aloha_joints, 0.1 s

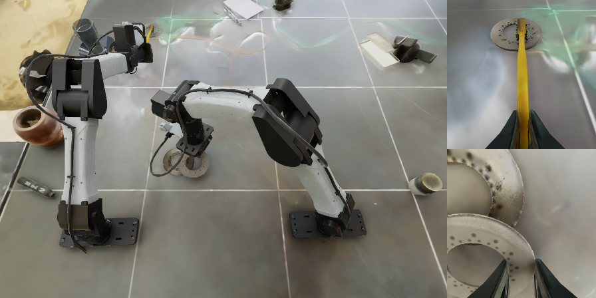R joints 57 130 103 -67 0 -1, 226 42 39, -3 -5 -100, 85 -53 0, 24. L joints -4 150 113 4 0 -1, 684 263 37, 84 -5 -54, -6 -100 1, 11. Camera -111 -19 708, 46 -2 -89, -4 -100 0
[-0.065, 2.612, 1.972, 0.075, -0.007, -0.014, 0.11, 1.002, 2.263, 1.799, -1.173, -0.002, -0.018, 0.25]

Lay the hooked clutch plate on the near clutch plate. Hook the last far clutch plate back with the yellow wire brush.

[-0.058, 2.591, 1.985, 0.097, -0.005, -0.001, 0.05, 1.009, 2.240, 1.854, -1.180, -0.002, -0.012, 0.18]
